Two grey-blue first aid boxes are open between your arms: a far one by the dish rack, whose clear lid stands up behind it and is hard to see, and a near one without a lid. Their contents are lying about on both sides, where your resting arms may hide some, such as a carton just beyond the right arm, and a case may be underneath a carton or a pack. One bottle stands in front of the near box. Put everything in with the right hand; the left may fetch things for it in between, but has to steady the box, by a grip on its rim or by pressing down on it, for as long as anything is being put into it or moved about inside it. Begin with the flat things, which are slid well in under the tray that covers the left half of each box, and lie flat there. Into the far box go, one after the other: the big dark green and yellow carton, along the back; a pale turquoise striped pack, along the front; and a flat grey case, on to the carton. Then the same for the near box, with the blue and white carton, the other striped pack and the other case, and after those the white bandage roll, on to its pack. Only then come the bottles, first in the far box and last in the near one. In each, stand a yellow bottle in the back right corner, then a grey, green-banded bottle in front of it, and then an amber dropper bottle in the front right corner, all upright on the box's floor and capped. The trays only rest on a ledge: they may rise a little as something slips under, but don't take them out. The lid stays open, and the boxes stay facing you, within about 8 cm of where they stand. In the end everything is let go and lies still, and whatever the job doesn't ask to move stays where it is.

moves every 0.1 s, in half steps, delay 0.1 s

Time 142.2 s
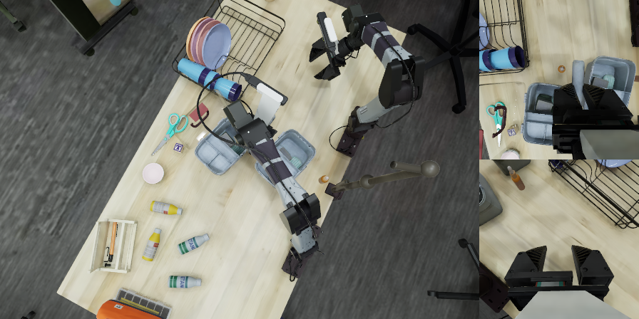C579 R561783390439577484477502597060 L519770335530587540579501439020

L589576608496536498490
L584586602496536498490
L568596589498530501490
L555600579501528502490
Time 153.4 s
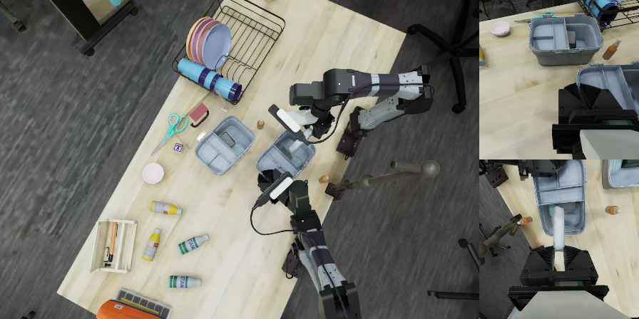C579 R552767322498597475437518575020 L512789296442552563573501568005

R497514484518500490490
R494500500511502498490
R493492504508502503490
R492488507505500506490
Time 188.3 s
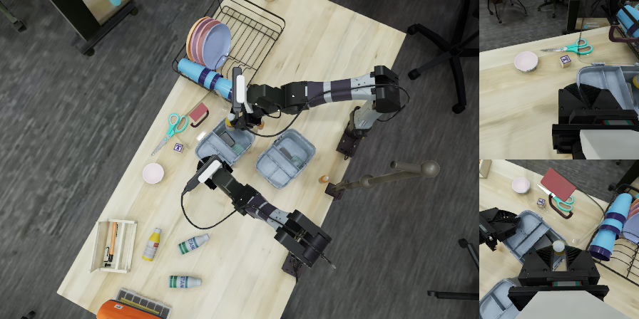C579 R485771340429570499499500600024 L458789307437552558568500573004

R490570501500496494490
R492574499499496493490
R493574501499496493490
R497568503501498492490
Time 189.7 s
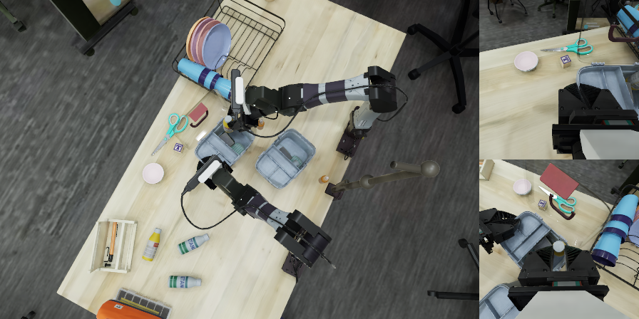C579 R483775339427568497497502600024 L458789307437552558568500573004

R508572501501498486490
R508572501503498485490
R511572501503498485490
R511572501501498483490
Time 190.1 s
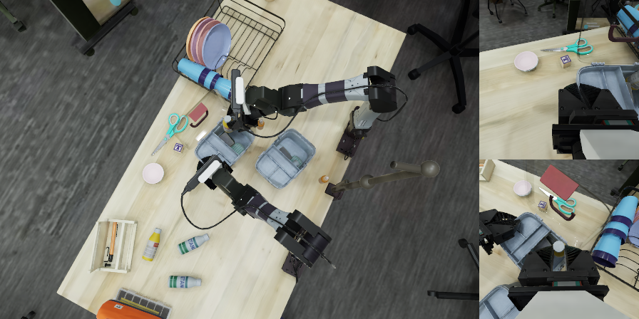C579 R482775339426567497497502600024 L458789307437552558568500573004

R500500500500500500490
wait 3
R506502500500500494490
R513500500501500492490
R518496500501498489490
R521490500502496487490
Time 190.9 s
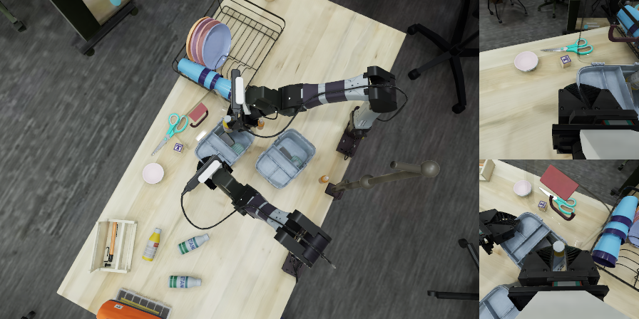C579 R482775339426568497497502600024 L458789307437552558568500573004

R527490501501496486490
R525488502502496487490
R518488503502496493490
R511488507502498499490
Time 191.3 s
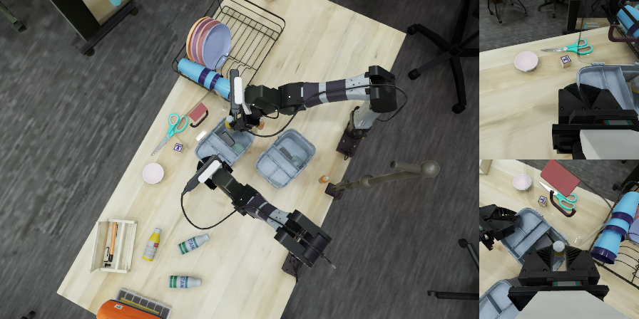C579 R484775339430571496496502600024 L458789307437552558568500573004

R508496506
R507506508
R505514509
R502522509
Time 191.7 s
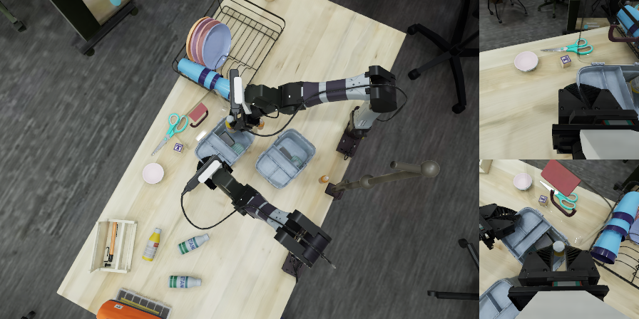C579 R484775339430571495495502600024 L458789307437552558568500573004

R502530509
R502536509
R501540507
R500544506502500493490
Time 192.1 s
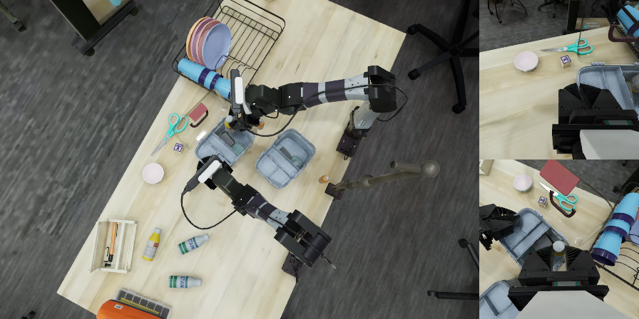C579 R484776339428570495495502600024 L458789307437552558568500573004

R498546504502500493490
R500544503502500493490
R504540502502500493490
R507538502502500493490
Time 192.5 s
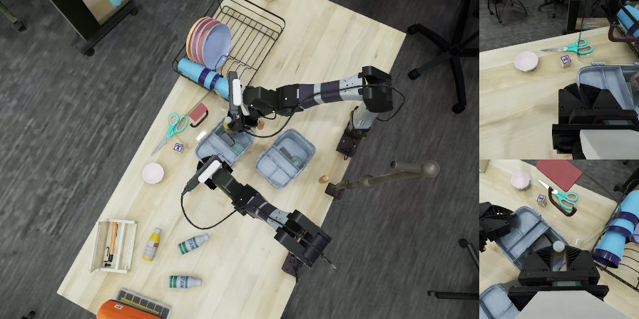C579 R482781340429570495495502600024 L458789307437552558568500573004

R508532501502500493490
R510530502502500493490
R510526502502500493490
R508526503502500493490
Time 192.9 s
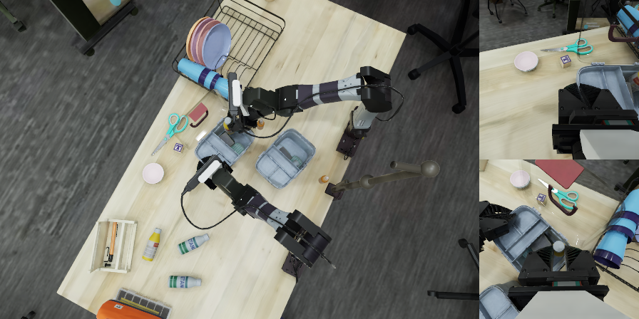C579 R482782339429570495495502600024 L458789307437552558568500573004

R510526502502500493490
R510526502502500493490
R510524502502500493490
R508518503502500493490
R508514503502500493490
R508512503503502495490
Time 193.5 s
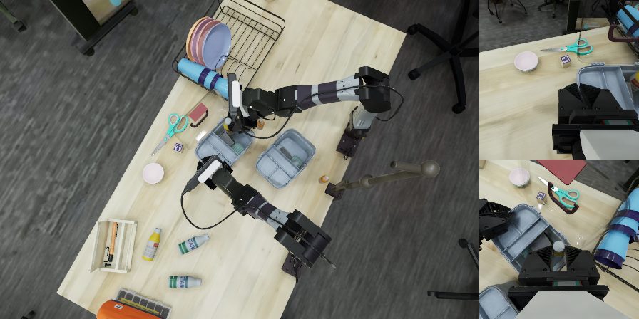C579 R482783339430571495495502600024 L458789307437552558568500573004

R508512503503502495490
R508512503503502495490
R508512506503502495490
R508510506
R508510503
R508510503
R508510503
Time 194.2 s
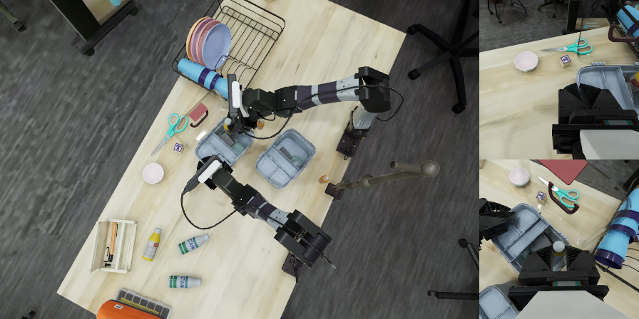C579 R482783339430571495495502600024 L458789307437552558568500573004

R508510503
R508510503
R508510503
R508510503
R507508505
R505508503
R505508503
R505508503
R505506503
R504506505
R503504503
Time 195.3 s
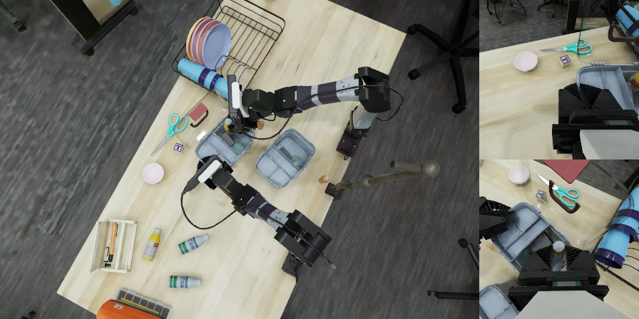C579 R483784339431572495494501600024 L458789308438552559569500572004

R501500504
R500498506
R498498504
R498498504
R498498504
R500498503
hold
R500500503
R500500503
hold
R500500503500500500514
R500500503500500500512
R500500503500500500511
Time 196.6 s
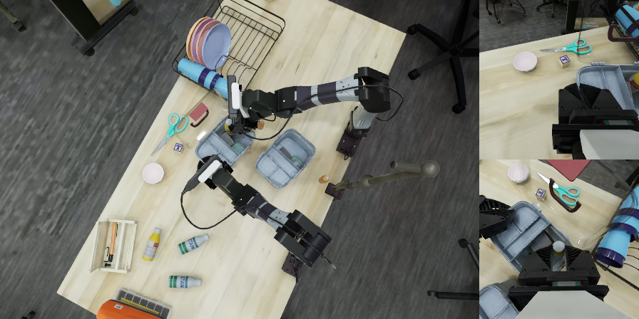C579 R483784340431572497495500600030 L458789308438552559569500572004

R501500489
R501502483494494500500
R502502480494494500500
R509496479493494495500
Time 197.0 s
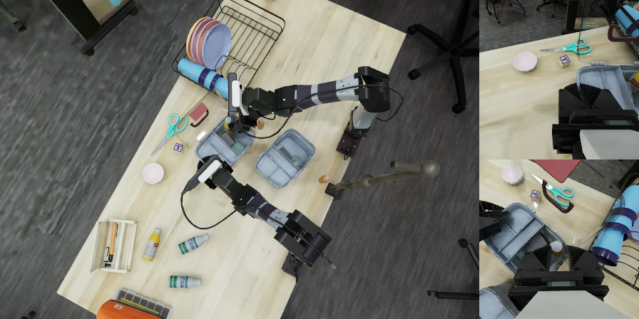C579 R483784342430572499498499600036 L458789308438552559569500572004

R516490479494494490500
R514470480493494492500
R507448481495494497500
R497438481495494504500
R483424483495494512500
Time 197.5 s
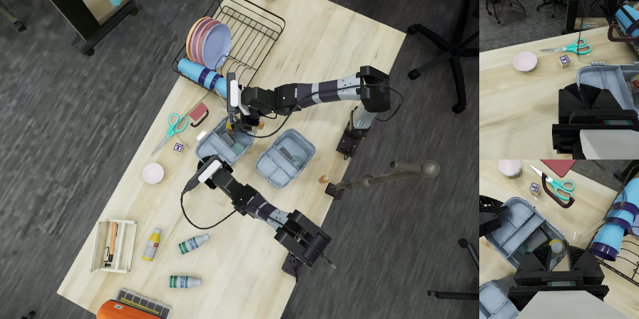C579 R486784342437577499498499600036 L458789308438552559569500572004

R474424482496494520500
R462418480494494526500
R456416480493494529500
R453414479493494532500
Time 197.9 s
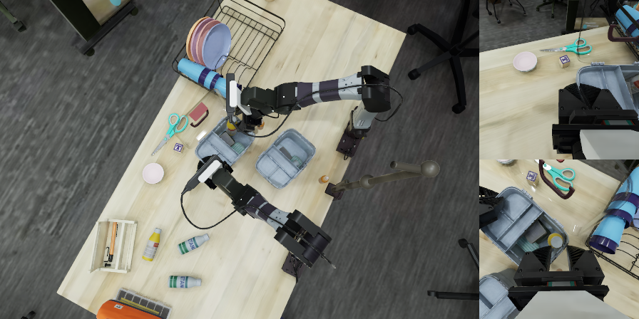C579 R489785342442582500498499600036 L458789308438552559569500572004

R452414478493494532500
R451414479493494532500
R452416478493494532500
R459428483493494529500
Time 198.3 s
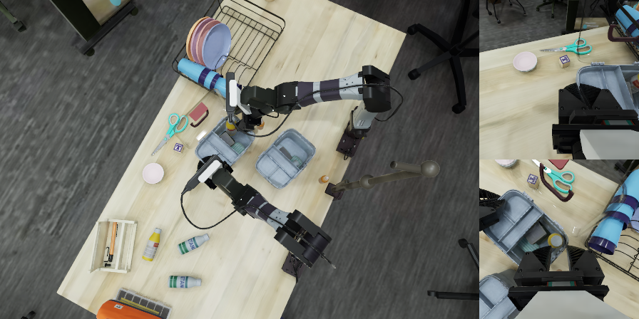C579 R487781342438579500498499600036 L458789308438552559569500572004

R470454486494496521500
R481480490496496511500
R489498493
R495504497
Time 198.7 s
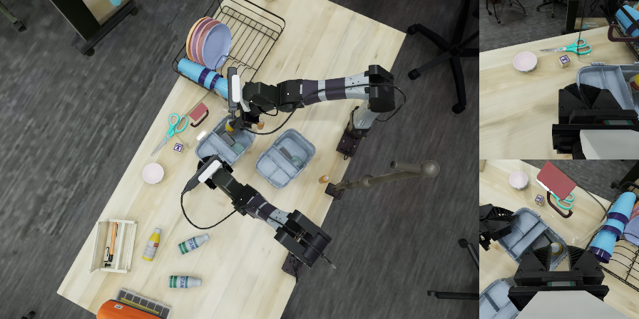C579 R484774341431573497496500600036 L458789308438552559569500572004

R496508498
R499508498
R500510500
R500512500
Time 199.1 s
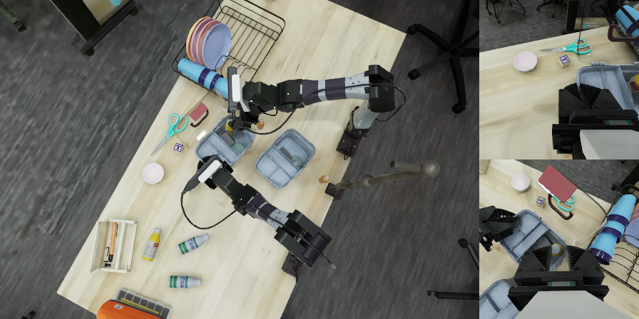C579 R483773341431572497496501600036 L458789308438552559569500572004

R500510500
R500510500
R500510500
R503506500
R503504500
hold
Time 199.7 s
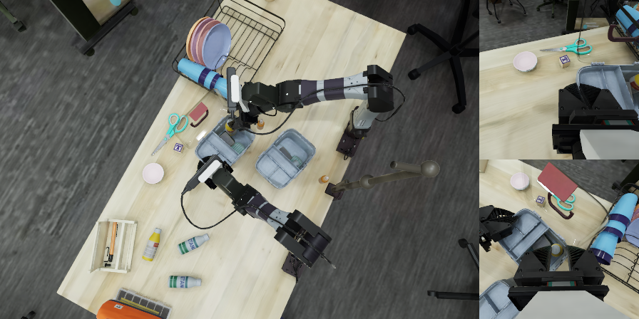C579 R483774341431572496496501600036 L458789308438552559569500573004

hold
R514500485500494497500 L500500500500500500540
R526498472499488493500 L500500500500500500540
R544484444499472490500 L508496501499504496540
R561470421501458489500 L519492507499510490532
R578442397501438492500 L522466510501510489525
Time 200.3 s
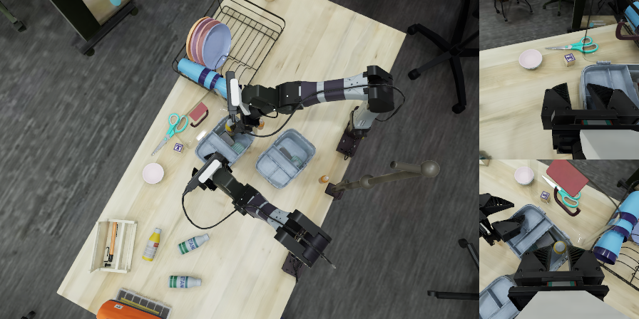C579 R487776335436576490487502599036 L457790306435554554565503576064

R587418381499424496500 L522444510501510489510
R595404374497418500500 L517426496506504492500
R601406372496416501500 L507414484510496497500
R594418383496426501500 L501442436511472491500
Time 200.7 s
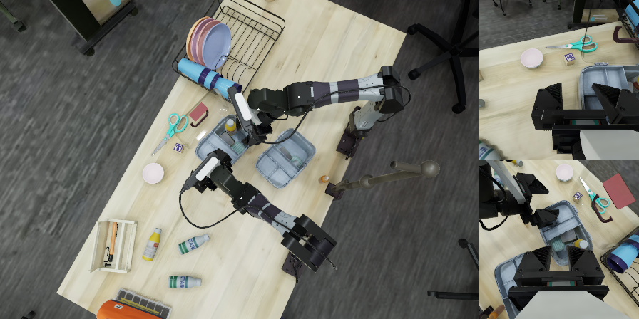C579 R495764319441576471458502591036 L458785304437557552565503576074

R585426396496436501500 L494472395510450487500
R572440418496452501500 L494502355507428481500
R563448433496462501500 L505530330506416476500
R551460451498474501500 L511544322505408478500
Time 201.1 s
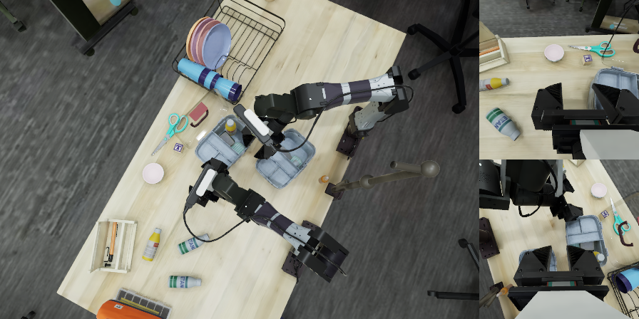C579 R504752303451573453432502573036 L455780285425560530538501593074

R540464466497480503500 L513544318506404482500
R530472480497488503500 L512536329507410489500
R526478491497492503500 L508530338506414495500
R523482493498492501500 L507524360506428498500
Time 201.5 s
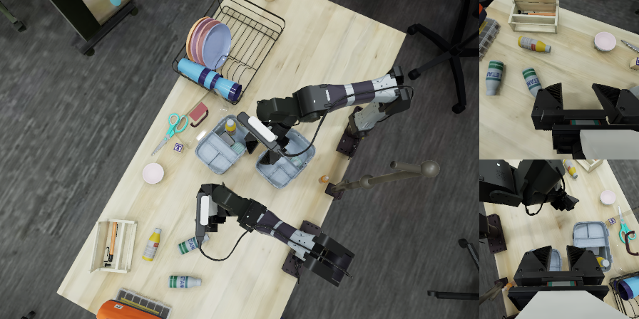C579 R506750299454573450428502569036 L454786260424565496497502600074

R522482495498494501500 L507524379506440500500
R522482495498494501500 L508528401504456499500
R522484495498494501500 L508534417505466496500
R517484496497494503500 L510534444505480496500
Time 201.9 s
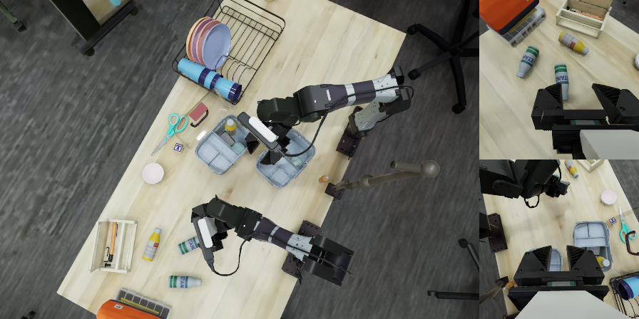C579 R507750299454573450428502569036 L453787240428563472466503594074

R513488497 L511530464506488495500
R506494498 L508524485507494496500
L505516496509498498500
R498506501 L504514502507500499500
